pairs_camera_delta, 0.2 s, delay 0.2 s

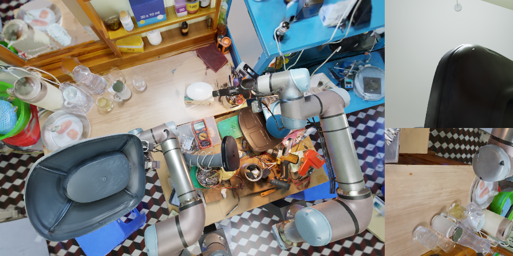R 101 -140 831, -80 3 60, -58 21 -79, 34. L -174 112 628, 10 -16 -98, -99 -2 -10, 60. Camera 1229, 0 -15 -99

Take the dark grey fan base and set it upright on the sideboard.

R: position x=+0 y=+0 z=+2 rotation rx=-0.2 ry=+0.0 rz=+0.1 grip=+1 | L: position x=-5 y=-11 z=-3 rotation rx=-4.0 ry=+0.3 rz=-5.2 grip=-39
